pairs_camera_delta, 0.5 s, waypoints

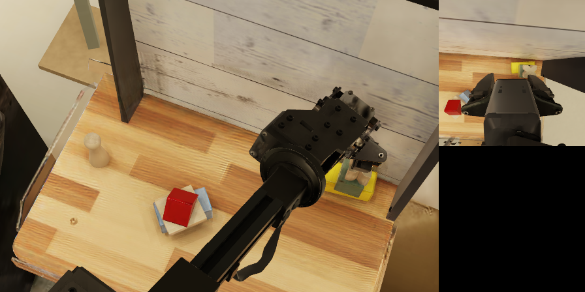R 111 4 702, 12 12 99, 95 27 -15, 56. Camera 771, 0 -41 -91

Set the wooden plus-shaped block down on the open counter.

position x=+32 y=-2 z=+6 rotation rx=-0.3 ry=-0.7 rz=+1.0
